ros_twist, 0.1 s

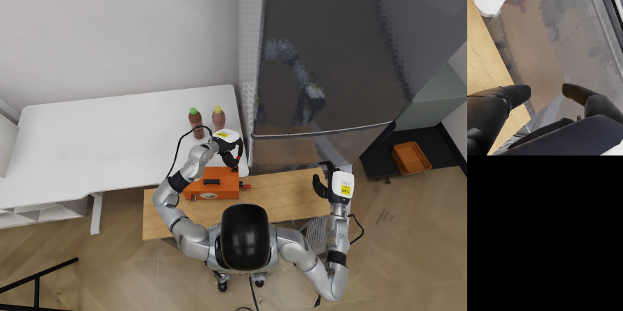R 283 -313 221, 77 38 -51, 63 -35 69, 39, tips -19 96 190, -20 149 198, -18 101 111, -37 101 107, -57 105 101. L 344 -3 226, -23 -47 -85, 91 -41 -1, 15, tips 10 105 187, 11 135 191, 12 102 112, 31 108 109, 50 113 101. Camera -112 24 1120, 46 -1 -89, -3 -100 -1

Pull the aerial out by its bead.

right_twist: {linear: {x: 0.000, y: 0.000, z: 0.000}, angular: {x: 0.00, y: 0.00, z: 0.00}}
right_gripper: {position: 0.046}
right_thumb: {thumb_x: 0.000, thumb_y: 0.000, thumb_z: 0.000}
right_index: {index_x: 0.000, index_y: 0.000, index_z: 0.000}
right_middle: {middle_x: 0.000, middle_y: 0.000, middle_z: 0.000}
right_ring: {ring_x: 0.000, ring_y: 0.000, ring_z: 0.000}
right_little: {little_x: 0.000, little_y: 0.000, little_z: 0.000}
left_twist: {linear: {x: 0.002, y: -0.008, z: 0.042}, angular: {x: 0.01, y: 0.01, z: 0.05}}
left_gripper: {position: 0.000}
left_thumb: {thumb_x: 0.000, thumb_y: 0.000, thumb_z: 0.000}
left_index: {index_x: 0.000, index_y: 0.000, index_z: 0.000}
left_middle: {middle_x: 0.000, middle_y: 0.000, middle_z: 0.000}
left_ring: {ring_x: 0.000, ring_y: 0.000, ring_z: 0.000}
left_little: {little_x: 0.000, little_y: 0.000, little_z: 0.000}
